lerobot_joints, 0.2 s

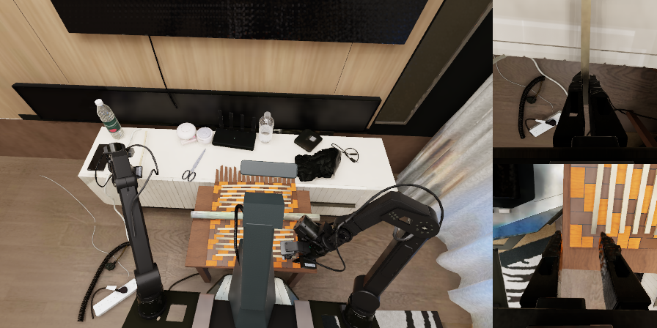R joints 67 78 -26 8 -18 -33, 112 -135 125, -2 38 -93, 100 5 0, 29. L joints 33 119 -92 18 -23 17, 440 546 44, 35 3 -94, 10 -99 1, 7. Camera -147 26 1049, 56 3 -83, 6 -100 1
{"right_j1.pos": 67.4, "right_j2.pos": 78.4, "right_j3.pos": -25.8, "right_j4.pos": 7.8, "right_j5.pos": -17.8, "right_j6.pos": -33.2, "right_grip.pos": 30, "left_j1.pos": 32.8, "left_j2.pos": 118.9, "left_j3.pos": -91.9, "left_j4.pos": 18.2, "left_j5.pos": -22.6, "left_j6.pos": 16.6, "left_grip.pos": 7}

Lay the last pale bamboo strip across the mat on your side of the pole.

{"right_j1.pos": 67.4, "right_j2.pos": 78.4, "right_j3.pos": -25.8, "right_j4.pos": 7.8, "right_j5.pos": -17.8, "right_j6.pos": -33.2, "right_grip.pos": 31, "left_j1.pos": 37.6, "left_j2.pos": 107.2, "left_j3.pos": -76.3, "left_j4.pos": 13.7, "left_j5.pos": -27.1, "left_j6.pos": 23.0, "left_grip.pos": 0}
